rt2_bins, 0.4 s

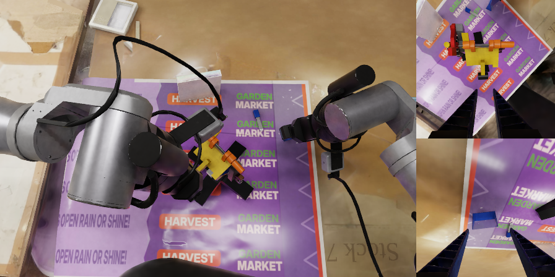R 501 -160 68, 13 15 -98, -46 89 7, 77. L 296 67 242, 21 -23 -95, -59 -81 6, 31. Camera 153 -4 862, 34 7 -94, 21 -98 0

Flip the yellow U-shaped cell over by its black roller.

0 132 127 118 121 122 131 64 133 127 119 131 122 132 176
